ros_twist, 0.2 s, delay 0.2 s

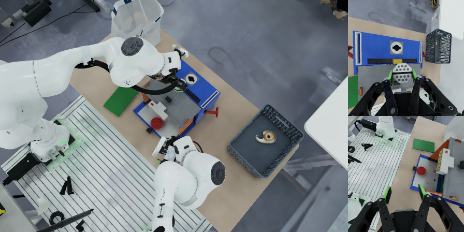R 327 -126 205, -15 62 -77, 93 35 11, 76. L 573 8 266, 32 -29 -90, 4 -95 32, 56. Camera 255 -259 1183, 21 20 -96, 68 -73 0

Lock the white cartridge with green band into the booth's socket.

right_twist: {linear: {x: 0.000, y: -0.030, z: -0.020}, angular: {x: -0.26, y: -0.33, z: 0.28}}
right_gripper: {position: 0.076}
left_twist: {linear: {x: 0.126, y: 0.014, z: 0.013}, angular: {x: 0.48, y: -0.22, z: -0.10}}
left_gripper: {position: 0.016}
